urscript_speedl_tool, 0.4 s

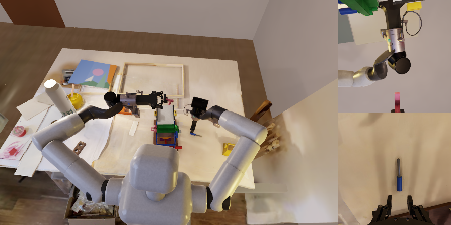R 174 1085 635, -1 100 0, -31 0 -95, 29. L 1 778 613, 100 -3 0, -1 -11 99, 10. Camera 1152, 2 82 57, 100 -3 0

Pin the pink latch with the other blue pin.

speedl(in_tool([0.003, 0.004, 0.071, -0.02, -0.07, -0.14]), a=5) # right
rq_move(147) # right
speedl(in_tool([0.000, 0.000, 0.000, 0.00, 0.00, 0.00]), a=5) # left
rq_move(255) # left
